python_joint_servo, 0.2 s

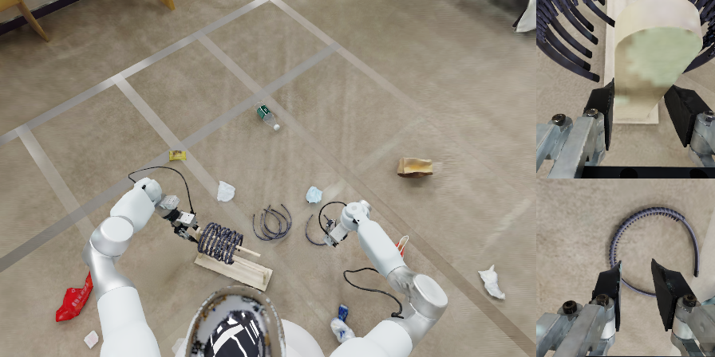R joints -12 45 -39 66 -34 27 -56, 503 -301 117, 7 14 -99, 65 74 15, 23. L joints -14 -60 101 -35 -62 -34 74, 456 232 164, -33 -56 -76, -93 34 16, 38. Camera 57 -30 1510, 45 0 -89, 3 -100 2
right.servo_j([-0.215, 0.787, -0.687, 1.159, -0.595, 0.475, -0.977])
right.gripper.move(0.023)
left.servo_j([-0.239, -1.044, 1.764, -0.615, -1.078, -0.592, 1.292])
left.gripper.move(0.038)

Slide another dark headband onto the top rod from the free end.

right.servo_j([-0.175, 0.831, -0.718, 1.071, -0.649, 0.560, -0.978])
left.gripper.move(0.000)
